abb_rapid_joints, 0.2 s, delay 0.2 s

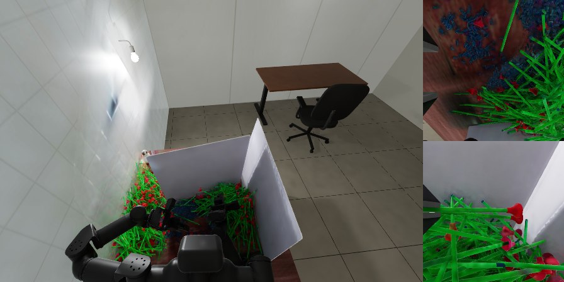R joints -3 0 32 -115 -61 -17 -67, 486 -90 220, 83 -13 -54, -55 -28 -79, 6. L joints -60 79 -72 -129 153 44 40, 263 133 236, -4 -60 -80, -10 -79 60, 48. Camera -60 -59 1338, 69 3 -73, 2 -100 -2
T_ROB_R: MoveAbsJ [-3.0,-0.1,31.7,-115.1,-60.8,-17.4,-67.4], vmax, fine, tool0;
T_ROB_R: g_MoveTo 5.9;
T_ROB_L: MoveAbsJ [-59.8,79.2,-72.3,-129.4,153.4,44.3,40.1], vmax, fine, tool0;
T_ROB_L: g_MoveTo 47.6;

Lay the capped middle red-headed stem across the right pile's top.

T_ROB_R: MoveAbsJ [-8.8,-0.3,33.7,-105.3,-59.4,-30.6,-69.9], vmax, fine, tool0;
T_ROB_R: g_MoveTo 0.0;
T_ROB_L: g_MoveTo 48.1;
